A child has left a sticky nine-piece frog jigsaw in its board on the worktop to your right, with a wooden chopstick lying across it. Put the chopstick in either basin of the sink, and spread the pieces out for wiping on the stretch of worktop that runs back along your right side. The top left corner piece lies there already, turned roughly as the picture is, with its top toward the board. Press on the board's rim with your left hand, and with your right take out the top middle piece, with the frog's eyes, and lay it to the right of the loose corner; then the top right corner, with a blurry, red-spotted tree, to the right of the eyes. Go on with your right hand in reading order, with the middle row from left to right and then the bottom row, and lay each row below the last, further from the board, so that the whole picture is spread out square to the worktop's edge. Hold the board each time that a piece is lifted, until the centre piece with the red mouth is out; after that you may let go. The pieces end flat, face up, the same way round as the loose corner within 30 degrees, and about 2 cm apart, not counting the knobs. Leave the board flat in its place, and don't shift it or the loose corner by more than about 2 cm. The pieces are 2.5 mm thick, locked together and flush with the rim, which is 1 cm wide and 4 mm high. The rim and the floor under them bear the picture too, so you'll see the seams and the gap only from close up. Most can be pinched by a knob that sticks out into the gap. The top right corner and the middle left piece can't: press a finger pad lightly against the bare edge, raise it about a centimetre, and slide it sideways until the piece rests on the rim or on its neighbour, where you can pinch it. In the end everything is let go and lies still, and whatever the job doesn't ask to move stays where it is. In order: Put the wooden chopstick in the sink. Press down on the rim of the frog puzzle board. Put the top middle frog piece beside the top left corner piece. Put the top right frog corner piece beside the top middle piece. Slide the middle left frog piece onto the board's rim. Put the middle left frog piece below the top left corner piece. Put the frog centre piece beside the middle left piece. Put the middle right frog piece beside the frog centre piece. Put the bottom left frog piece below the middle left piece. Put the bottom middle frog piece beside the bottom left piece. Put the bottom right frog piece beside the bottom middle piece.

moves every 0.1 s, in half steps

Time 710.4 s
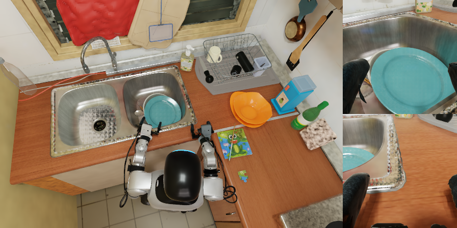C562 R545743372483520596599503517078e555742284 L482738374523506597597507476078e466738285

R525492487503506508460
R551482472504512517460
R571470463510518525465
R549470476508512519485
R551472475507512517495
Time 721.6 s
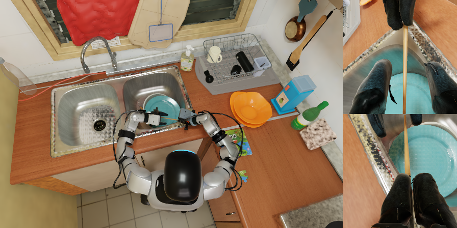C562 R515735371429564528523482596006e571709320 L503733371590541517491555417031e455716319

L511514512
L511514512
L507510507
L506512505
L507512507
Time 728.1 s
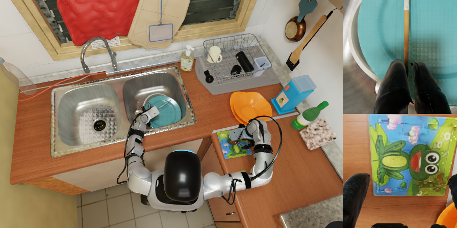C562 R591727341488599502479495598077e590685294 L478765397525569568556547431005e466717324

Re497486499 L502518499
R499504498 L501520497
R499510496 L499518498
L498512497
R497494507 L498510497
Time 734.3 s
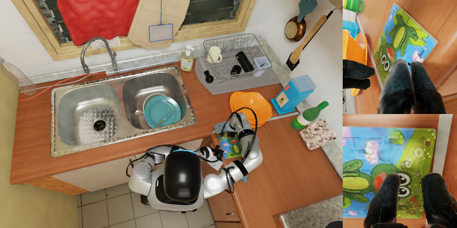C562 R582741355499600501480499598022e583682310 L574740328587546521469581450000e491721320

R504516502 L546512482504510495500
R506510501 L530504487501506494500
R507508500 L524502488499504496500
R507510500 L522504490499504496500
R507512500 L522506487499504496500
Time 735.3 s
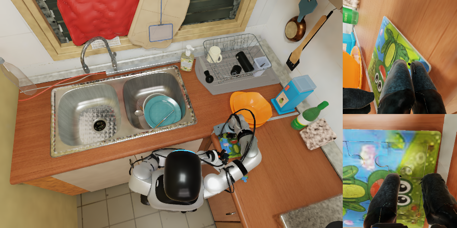C562 R581745355499600501480499598022e582683310 L581746326588545517466583456000e497721317

R507514500 L509490492497500495500
R507508500 L507490493497500495500
R506504501 L509488492495502493500
R506502501 L507490495497500495500
R506502501 L503492498
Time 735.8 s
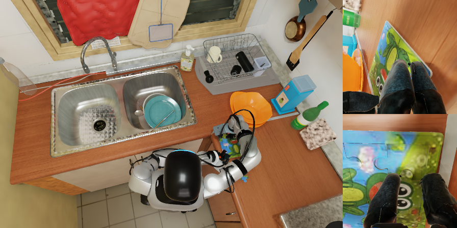C562 R581746355499600501480499598022e582684311 L582745325589543516467583455000e497721317

R507502500
R507502500
R504502499
hold
hold
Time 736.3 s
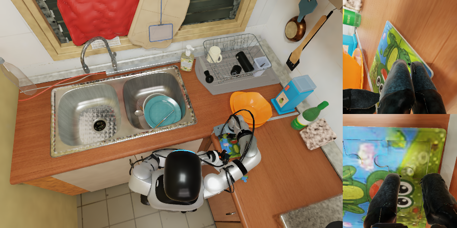C562 R582746355501600501480499598022e582684311 L582744325589543517468583455000e497721317

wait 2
Re500498500 Le501496504
R500502500502500499500 L500510500
R501502502 L499520498
R498506504 L499526498
R499504503e499502503 L499518498e501498502
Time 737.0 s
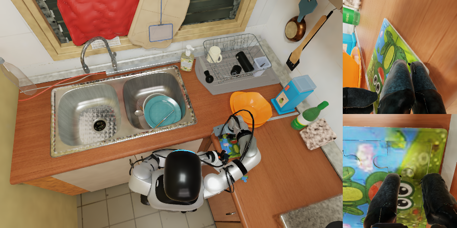C562 R582747355501600501480499598022e582684311 L582746325589543517469583454000e497721316

R501508502 L499514498499502503500
R502506499 L490528502497500509500
R502504499 L482542510496496515500
L479548512495496518500
L475554513495494521500
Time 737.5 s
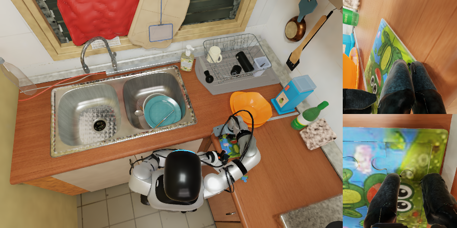C562 R582748355501600502480498598022e582685311 L582747325589542516469583454000e497721317

L470560513493494525500
L467564516491492526500
L466566514492492527500
L463570513491492528500
L460576516490492531500
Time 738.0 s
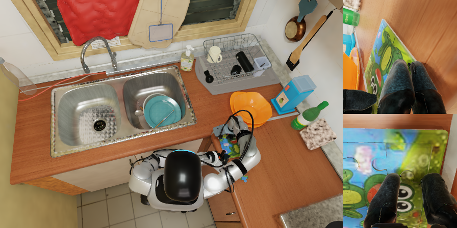C562 R582748355501600502480498598022e582685311 L583747325589542517470584454000e498721316

L458580517488492532500
L455582516490492534500
L454582518490490534500
L454580518490490534500
L454580518490490534500
L454580518490490534500
L454580518490490534500
L453580516490490534500
L453580516490490534500
L453580516490490534500
R500500500499500498494 L453580516490490534500
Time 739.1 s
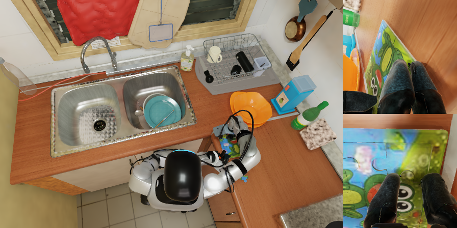C562 R582748355501600502480498598021e582685311 L583747325590541516470584454000e498721316

R500500500499500498494 L453580516490490534500
R500500500500500500489 L453580516490490534500
R498500501500500500491 L453580516490490534500
R498500501500500500492 L453580516490490534500
R498500501500500500493 L453580516490490534500
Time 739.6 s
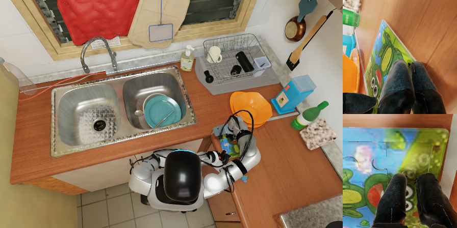C562 R583748355502600502481499598012e582685311 L583747325590541516470584454000e498721316

R498500501500500500495 L453580516490490534500
R498500501500500500495 L453580516490490534500
R498494501500500500504 L453580516490490534500
R498488501 L453580516490490534500
R498474501 L453580516490492534500
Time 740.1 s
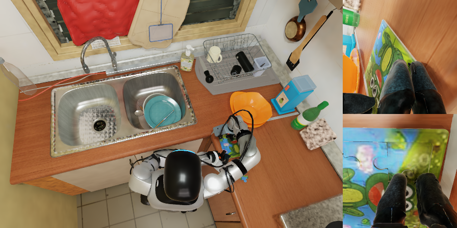C562 R582747355502600501480500598012e582684311 L583747325590541516470584454000e498721316

R498460501 L453580516490492534500
R501470502 L453580516488490532500
R498484501 L453580516488490532500
R499494503 L453580516490490534500
R498494504 L453580516490492534500
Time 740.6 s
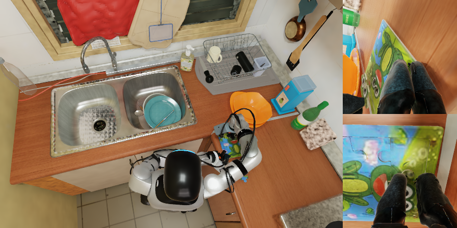C562 R583743354503600500480500598012e582682310 L583747325590541516470584454000e498721316

R498494504 L453580516490492534500
R499494506 L453580516490492534500
R498496504 L453580516490492534500
L453580516490492534500
L453580516490492534500
L453580516490490534500
L453580516490490534500
R516496474499498503500 L453580516490492534500
R532492451 L453580516490492534500
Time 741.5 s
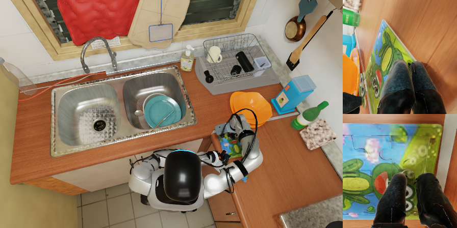C562 R584742353501600502482498598012e584682308 L583747325590541516470584454000e498721316

R543492431498496504500 L453580516490492534500
R540496428494492502500 L453580516490490534500
R541498425494492502500 L453580516490490534500
R541496425494492502500 L453580516490492534500
R537500423495492503500 L453580516490492534500
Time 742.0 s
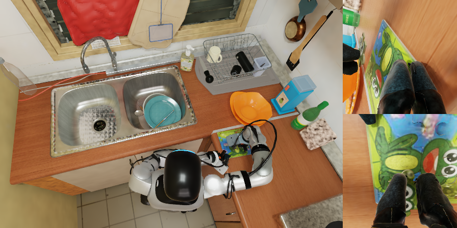C562 R594739338497600502481497598012e590682292 L583747325590541516470584454000e498721316

R534504423495492503500 L453580516490492534500
R531506422494492502500 L453580516490490534500
R527508420494492502500 L453580516490490534500
R523510418492492503500 L453580516490492534500
R520512423493490505500 L453580516490492534500
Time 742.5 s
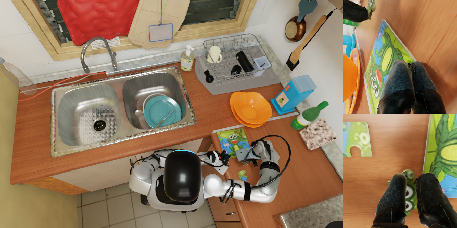C562 R601739321493600501480497598012e591684278 L583747325590541516470584454000e498721316

R510508447494492502500 L453580516490492534500
R510510454496494501500 L453580516490490534500
R510512459496494501500 L453580516490490534500
R510512459496494501500 L453580516490492534500
R509512464496496501500 L453580516490492534500
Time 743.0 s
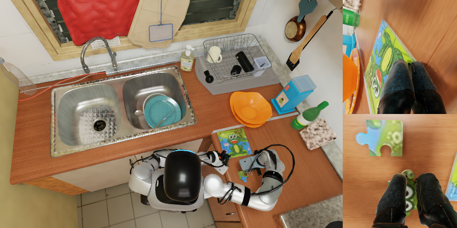C562 R604741312492600501477497597012e590686272 L583747325590541516470584454000e498721316

R506512467494498502500e497488492 L453580516490490534500
R505510475494498502500e496484498 L453580516490490534500
R502508489 L453580516490492534500
R496506505504496502500 L453580516490492534500
R498516494 L453580516490492534500
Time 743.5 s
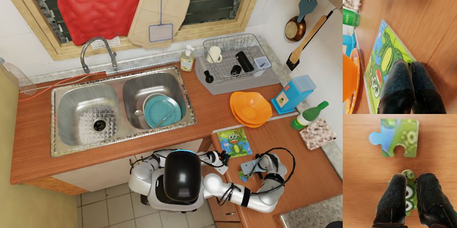C562 R605742309491600501476497597012e590685271 L583747325590541516470584454000e498721316

R501522487 L453580516490490534500
R501520484493498500500 L453580516490490534500
R500514486493498500500 L453580516490492534500
R499510488 L453580516490492534500
R498508490 L453580516490490534500
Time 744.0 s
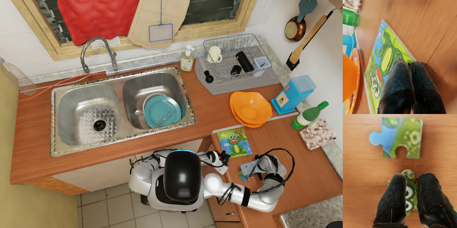C562 R605744309491600500476497597012e590685271 L583747325590541516470584454000e498721316

R499508488 L453580516490490534500
R499506488 L453580516490492534500
R498504494 L453580516490492534500
L453580516490492534500
L453580516490492534500
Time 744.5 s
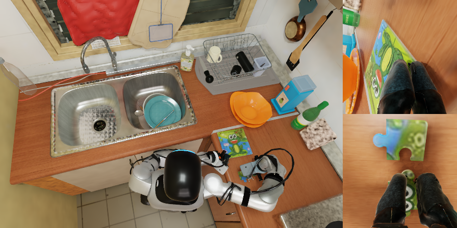C562 R605745307491600498475500597012e590685271 L583747325590541516470584454000e498721316

L453580516490490534500
L453580516490490534500
R501506497 L453578516490492534500
R501512497 L453580516490492534500
R502510499502500499514 L453580516490492534500
R502506499502500499510 L453580516490490534500
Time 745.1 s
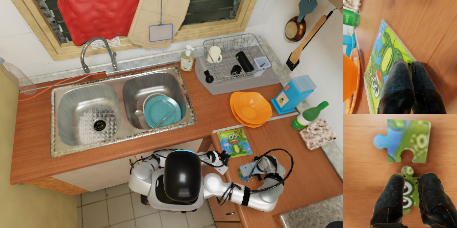C562 R605746307491600498475500597019e590685272 L583747325590541516470584454000e498721316

R500502500500500500506 L453580516490490534500
L453580516490490534500
L453580516490492534500
L453580516490492534500
R503480501 L453580516490492534500
R503460501 L453580516490490534500
